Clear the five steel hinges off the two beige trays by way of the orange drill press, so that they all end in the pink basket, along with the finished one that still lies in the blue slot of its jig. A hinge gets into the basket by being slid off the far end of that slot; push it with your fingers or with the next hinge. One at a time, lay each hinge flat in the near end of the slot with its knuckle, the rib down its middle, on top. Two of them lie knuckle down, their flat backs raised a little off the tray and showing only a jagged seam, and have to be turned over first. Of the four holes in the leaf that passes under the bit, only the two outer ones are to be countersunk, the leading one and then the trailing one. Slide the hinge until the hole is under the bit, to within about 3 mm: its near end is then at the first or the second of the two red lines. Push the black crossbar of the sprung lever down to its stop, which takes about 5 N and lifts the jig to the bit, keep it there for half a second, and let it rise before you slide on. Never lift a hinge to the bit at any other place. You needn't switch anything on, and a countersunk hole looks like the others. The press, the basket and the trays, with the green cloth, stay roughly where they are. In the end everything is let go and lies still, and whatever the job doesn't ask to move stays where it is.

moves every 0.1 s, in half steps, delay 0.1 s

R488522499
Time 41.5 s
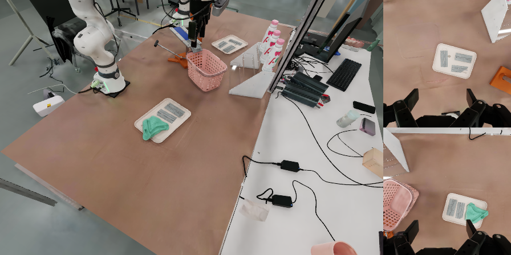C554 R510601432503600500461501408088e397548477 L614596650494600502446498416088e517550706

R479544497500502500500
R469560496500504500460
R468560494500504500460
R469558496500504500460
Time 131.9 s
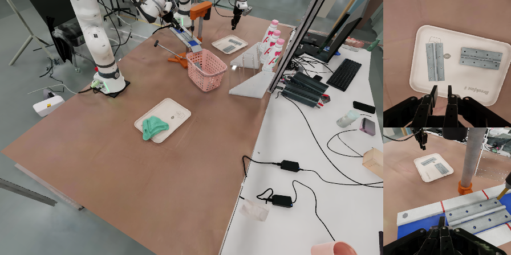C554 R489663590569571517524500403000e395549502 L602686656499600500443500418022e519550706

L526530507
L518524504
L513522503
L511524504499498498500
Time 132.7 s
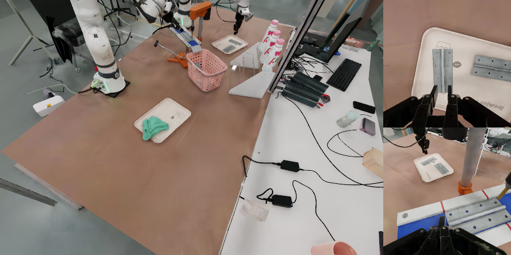C554 R489663590569571517524500403000e395549502 L609696658500600500445500417022e528555702

L504516500
L504516500
L503510501
L503506501
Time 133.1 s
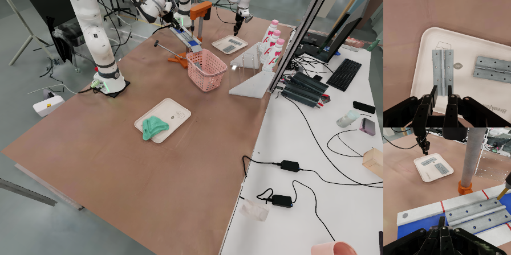C554 R489663590569571517524500403000e395549502 L609699658500600500445500417022e530556701

hold
hold
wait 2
R481486498 L497524504
R462470495499498503500 L495548507
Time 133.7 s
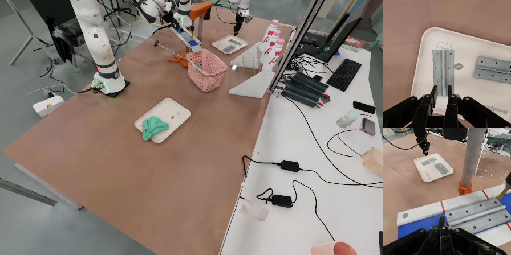C554 R489662590568571517524500403000e394548501 L610700658500600500445500417022e531557701

R439474486497502508500 L495556507
R430492477496506511500 L497542504
R435506479495504512500 L500526500
R438508480495506516500 L500522500
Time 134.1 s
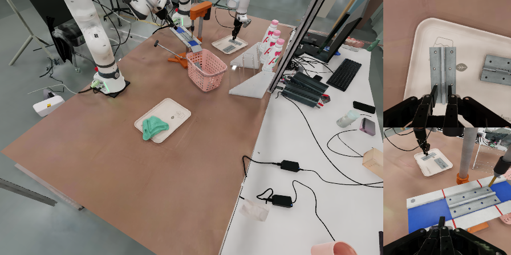C554 R477659587565575515523500403000e384546497 L609709660500600500445500417022e535561699

R437514478493508522500 L500522500
R435520479492508520500 L501516502
R438522480493508522500 L501510502
R441526476492508524500 L502508499
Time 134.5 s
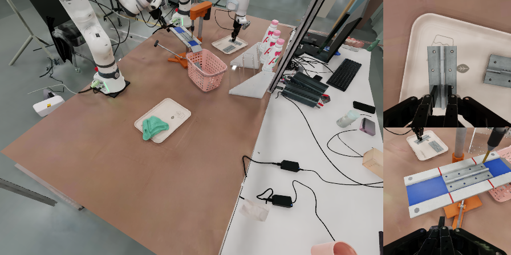C554 R464662583554584508517498402000e377545494 L608713660500600500445500417022e537562698

R443528480492508524500 L502506499
R441528481493508522500 L502504499500498500478
R440530479492508524500 L500502500500498500478
R443528480494508523500 L500500500500500500480
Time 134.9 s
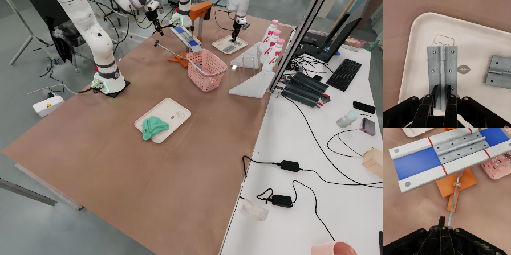C554 R451669578539592501512496401000e375545492 L609714660500600500445500416015e538563697

R453532490495506516500 L497502499500500500491
R457544495496504509500 L499502498500500500493
R464558500 L499478498500500500493
R471558506 L499456498500500500493
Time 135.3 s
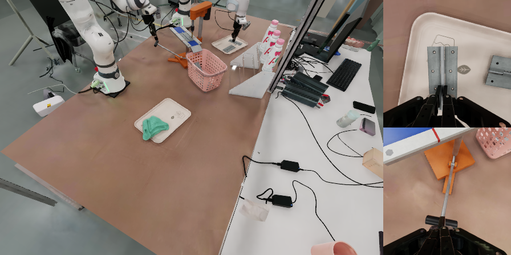C554 R441676576529596496508493401000e376545494 L609714660500600500445500416007e537562698

R480560505 L498432501
R482562505 L495428503
R488556504 L495434503
R495546503 L496438502
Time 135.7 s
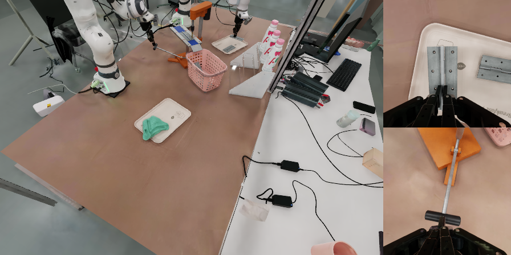C554 R435688577529596496508493401000e382546500 L609701660500600500445500416007e531557701

R501528502 L496438500
R503520501 L496438500
R504514500 L497464499
R504514500 L498488501
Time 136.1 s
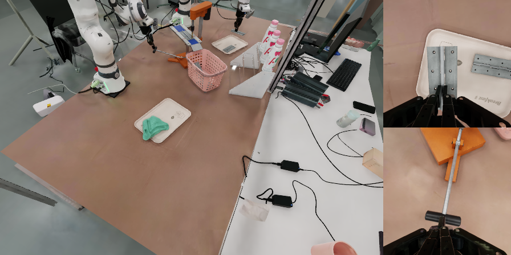C554 R434693577529596496508493401000e386547503 L609689660500600500445500416007e525553704

R504512498 L500506500
R504508498
R504506498 L502496499
R504506498 L500496500
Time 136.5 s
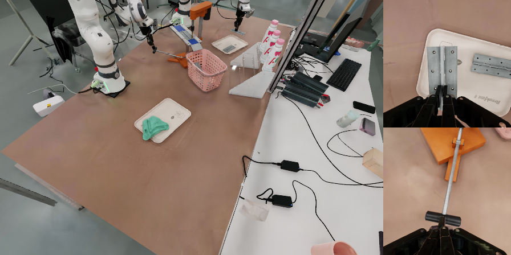C554 R434694577529595496508493401000e387548504 L609689660500600500445500416007e524553704

R504506498
R504506498
R506496499
R508486498
R514458497
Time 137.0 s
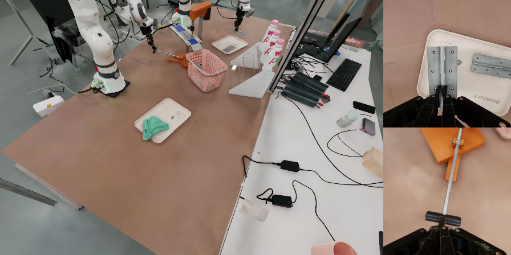C554 R435694577529596496508493401000e386547503 L609689660500600500445500416007e524553704

R516438496
R515432495
R521442501502498495500
R530448507502498490500
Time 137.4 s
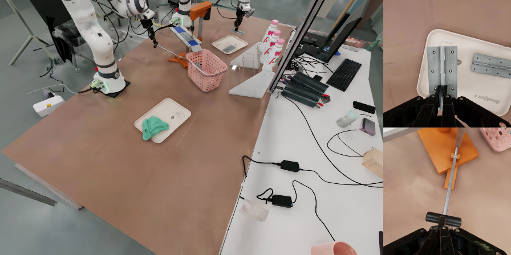C554 R439681577530595497508494401000e378545496 L609689660500600500445500416007e524553705

R536450509503498487500
R546452515503496480500
R553456520506496472500
R546472519507498474500
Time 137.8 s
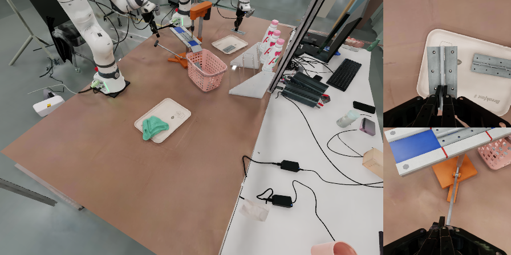C554 R447670579541591500510495401000e374545493 L609689660500600500445500416007e524553705

R547470521505496475500
R551464526506496472500
R548468523506498477500
R548478523505496479500
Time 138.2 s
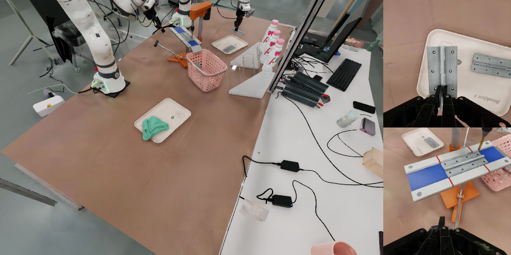C554 R456663584558581505512498401000e373545494 L609689660500600500445500416007e524553705

R555476528507496478500
R566484536506498481500
R564500537504498489500
R564504537503498492500
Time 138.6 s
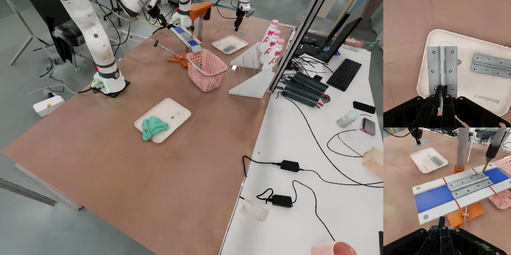C554 R468659589568573509514500401000e379546497 L609689660500600500445500416007e524553705

R564506537501498493500
R560514534
R559518537
R552514514
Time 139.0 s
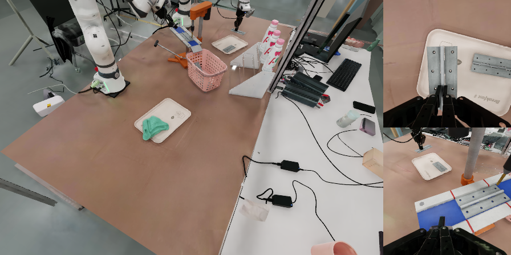C554 R480661596570571510515499401000e391548503 L609689660500600500445500416007e524553705

R543510492
R528506472
R522502469
R521502462
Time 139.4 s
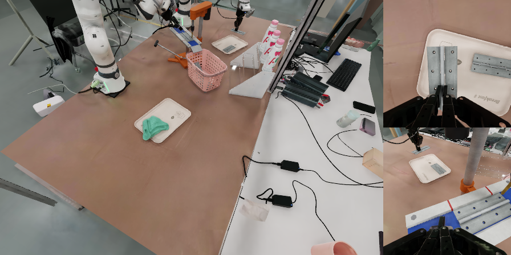C554 R488663594570571510515499401000e397550504 L609689660500600500445500416007e524553705

R522498460
R528500450503508501500
R534502440503516501500
R531500446500516500500
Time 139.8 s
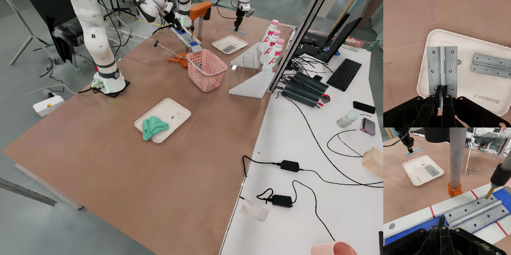C554 R494663584570571508511500401000e396549501 L609689660500600500445500416007e524553705

R526500453499524498500
R522500460500532500500
R514500475498522501500
R514502484500510500500
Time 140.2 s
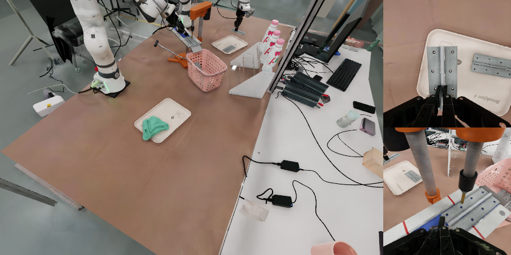C554 R499662574571571495493500400000e396549501 L609689660500600500445500416007e524553705

R516504478500506500500
R517502476500506500500
R512502485500504500500
R508502489
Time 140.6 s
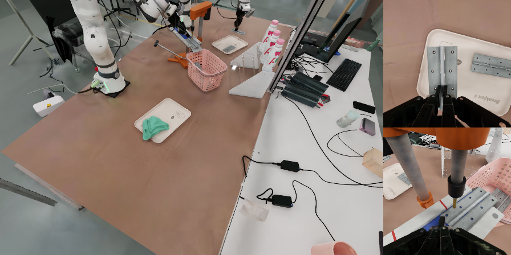C554 R502663570570571491488500401000e396549500 L609689660500600500445500416007e524553705

R509502487
R511500486
R509500487
R506500490
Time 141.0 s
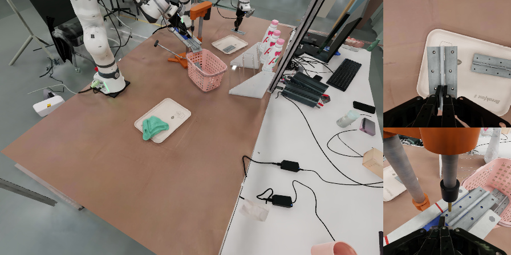C554 R503663567570571491487500401000e397549500 L609689660500600500445500416007e524553705

R505500493
R504500495
hold
hold
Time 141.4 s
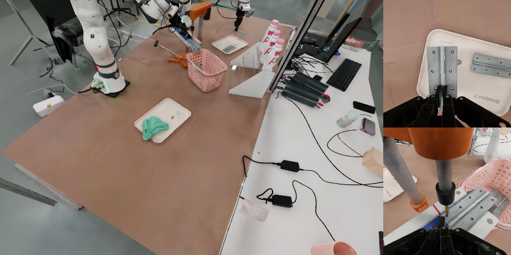C554 R504663566570571491487500401000e396548499 L609689660500600500445500416007e524552705

hold
R480486497 L478486493503496487493
R460472496 L460472487504492473493
R437474500498498505500 L437462483505492466493
R432488508498496510500 L440464488506492468493
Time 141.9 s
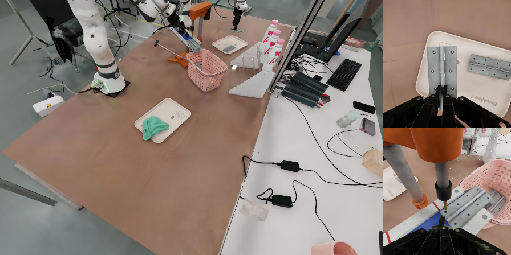C554 R499659566570571491488500401000e391547498 L603685657512599501449507415007e517550707

R459502507499498507500 L470482498505494479493
R461500507499498507500 L470482493503494480493
R446502512498496510500 L462474488504494478493
R427504515496494513500 L442462482506494472493
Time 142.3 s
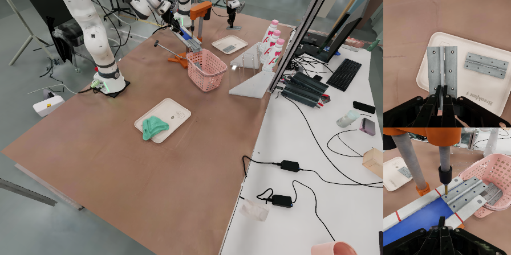C554 R488659567566575493490498400000e384546496 L595680655528596505455518413007e506546712

R427504510496492513500 L438460484508494476493
R433516509496492518500 L447464489508496480493
R437520512497490520500 L448466486505498484493
R435522513497490520500 L445464485504500487493
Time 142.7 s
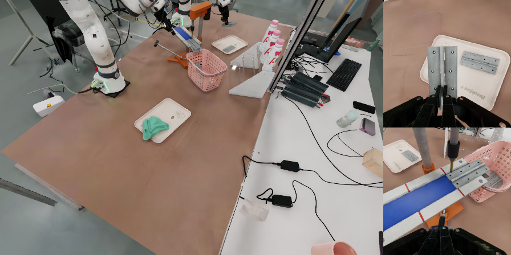C554 R474661570558582494497495400000e376545494 L582672651543590510461529413007e493544717

R434522511497490521500 L444464488506502490493
R433522509496490522500 L442466487507504496493
R434522511495490521500 L441466485504506500493
R434522511497490520500 L441466485505510504493
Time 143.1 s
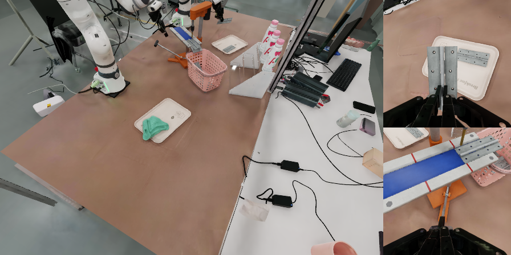C554 R460666573545589496506492400000e374545493 L570665648548587512460534415007e484544723

R434522511497488521500 L442466487504512507493
R439526508497490520500 L439468486505514513493
R440530510496492518500 L439468486504516516493
R448542508496494511500 L439468486502518521493
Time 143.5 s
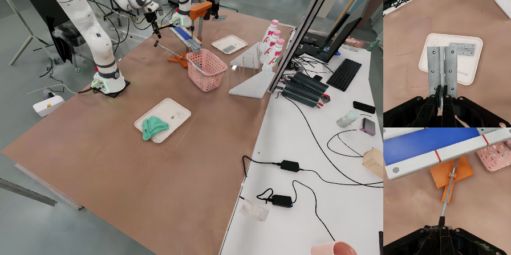C554 R447671575533594496515491401000e374545493 L557659644544589510449533421007e478545731

R459550507498498505500 L440468483503520523493
R470560506 L437470483502522526493
R474564506 L436472481501522529493
R480562505 L437474483500524531493
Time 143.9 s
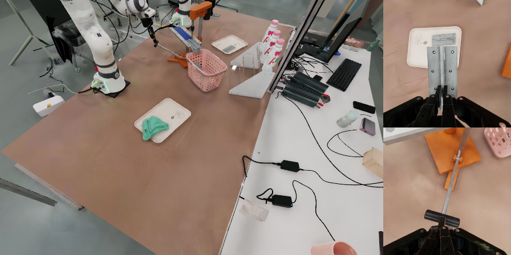C554 R438682576529596496517490402000e378546497 L544653641529595505433524430007e478547739

R487558505 L440476483500524531493
R493544504 L437478478499524530493
R499532503 L435480477498524530493
R503520501 L436482476497516521493
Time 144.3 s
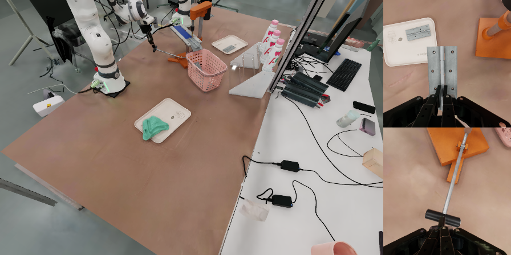C554 R435692577529596496517491402000e385547502 L531648637508600501417507444007e481547742

R502516499 L438486475500508513493
R502512499 L436490472502504504493
R503510501 L435490468
R503508501 L440492466
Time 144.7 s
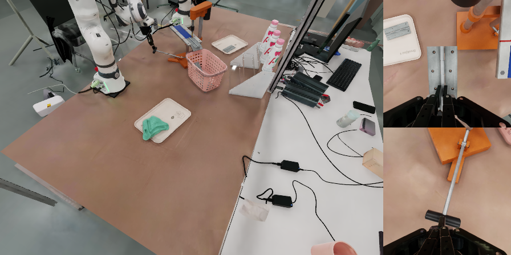C554 R434694577529595496517491402000e387548504 L517646632501600500414500449007e483547742

R503508501 L440494466
R504506500 L443498462
R504506500 L442498460
R504506500 L445500454
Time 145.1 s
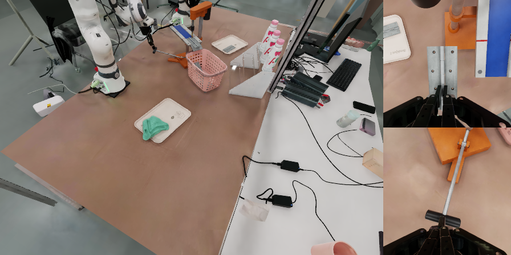C554 R434694577530595496517491402000e387548504 L505645625501600500414501449007e484546738

R502506499 L447500453
R508480498 L450504449
R513452498 L450504449
R519428497 L460506453
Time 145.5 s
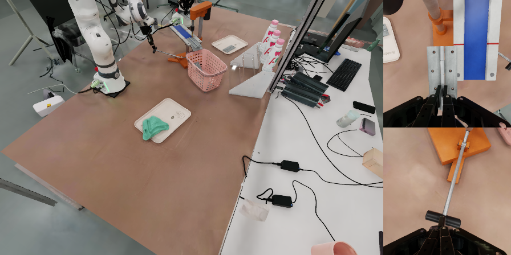C554 R436692577529596496517491402000e385547502 L493645615501600500414501449007e485545730

R513428495 L468508460
R510438497 L473508464
R510452524503500492500 L468514458
R507460548507500483500 L464520451
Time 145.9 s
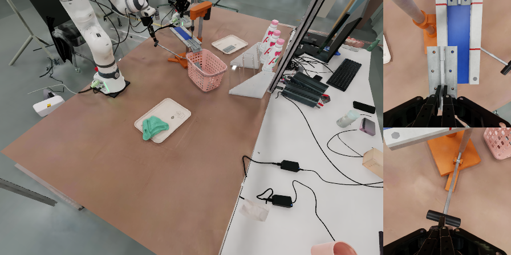C554 R439677577531595497517491402000e375545495 L486647607500600500414500449007e486544721

R500472563509500478500 L473528460
R505476563507500478500 L486528471
R507480566506500477500 L495522485
R506480564506502477500 L495518489
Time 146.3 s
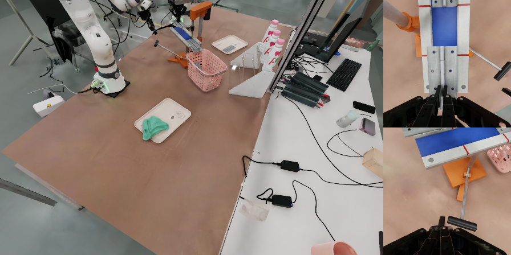C554 R440670590545589502516495401000e374546497 L481653601500600500414500449007e487544713

R506476564508502476500 L497510495
R506476560507500478500 L500502496
R504488538504500487500
R503492532504500489500
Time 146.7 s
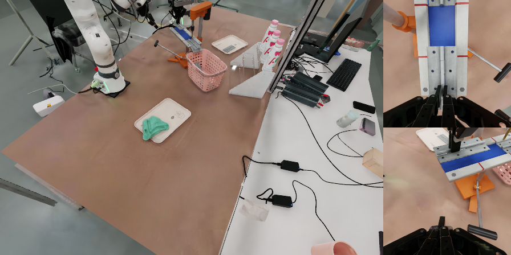C554 R441665602558581507515497401000e379546502 L481655600500600500414500449007e488544711

R503488532504500487500
R501486538504500487500
R499494525501502493500
R501494520502502495500
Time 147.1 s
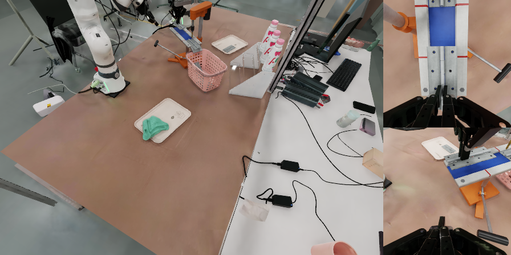C554 R441663608565576509515498401000e382547505 L481654600500600500414500449007e488544711

R501492520502500495500
R500494518504500494500
R501496515502500495500
R501498511
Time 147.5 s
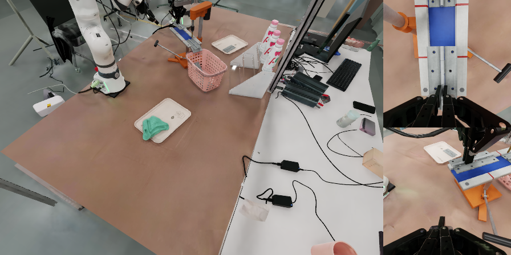C554 R441662611567573510515499401000e383548506 L481655600500600500414501449007e488544711

R500496513501500497500
R500496513502502495500
R499496516
R496500511
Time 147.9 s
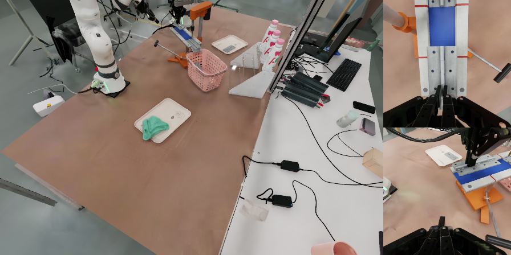C554 R442661613570571510515500401000e384548507 L481654600500600500414501449007e488544711

R500498504
hold
hold
L504518495
L507536492
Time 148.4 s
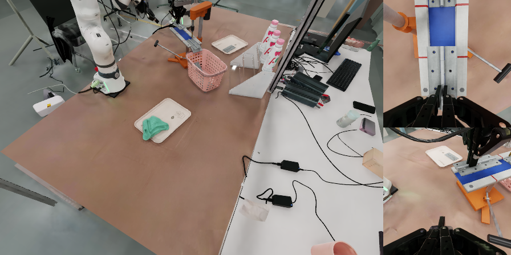C554 R441661614570571510514500401000e385549508 L481655599501600500414501449007e488544710

L507544492
L504538495
L502522499
L502518499
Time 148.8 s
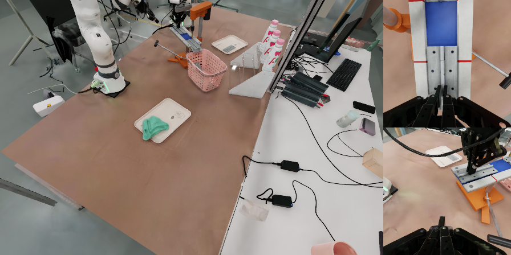C554 R441661614570571510514500401000e385549508 L482662598500600501414501449007e489545706

L500510500
L500504500
L500500500498500501515
L500500500498500501515
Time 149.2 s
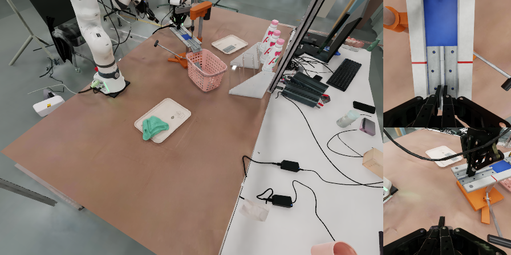C554 R441661614570571510514500401000e385549508 L482664598500600501414501449007e489545706

R525502501500496500500 L502470508500490500540
R549504500500492500500 L501442515500478500540
R559506501503490501500 L507424523500476500540
R547508501503492501500 L511432526501476502534
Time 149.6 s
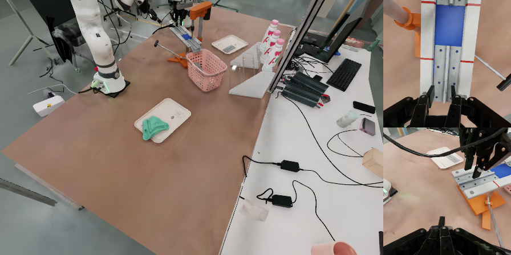C554 R448661614570571512517500402000e387549508 L482656600501600500420500441039e488544710

R537504502500492500500 L516442528501476502525
R523502502 L510462515500486500515
R534504505500494500500 L521468523500484500506
R548506507502494499500 L536474531501478502500
